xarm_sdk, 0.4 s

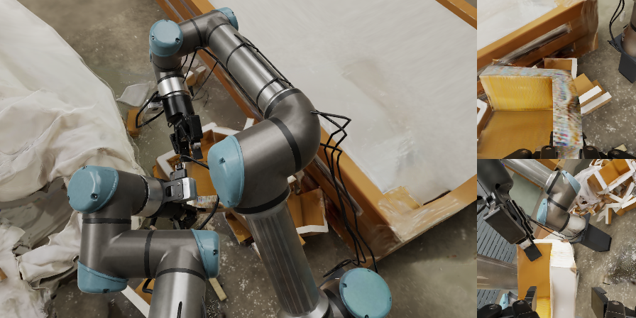R 490 -114 482, -88 34 -33, 44 29 -85, 60. L 375 -53 500, -6 -53 -85, -82 51 -26, 21. Camera 57 83 1257, 40 -32 -86, -62 -78 0
right.set_servo_cartesian([490.1, -113.9, 482.3, -111.4, -23.6, 77.7])
right.set_gripper_position(586)
left.set_servo_cartesian([375.2, -52.9, 499.6, -163.2, -27.8, -129.7])
left.set_gripper_position(204)

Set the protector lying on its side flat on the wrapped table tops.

right.set_servo_cartesian([503.0, -119.9, 487.2, -111.5, -23.6, 77.8])
right.set_gripper_position(583)
left.set_servo_cartesian([375.3, -52.9, 499.4, -163.2, -27.9, -129.8])
left.set_gripper_position(0)
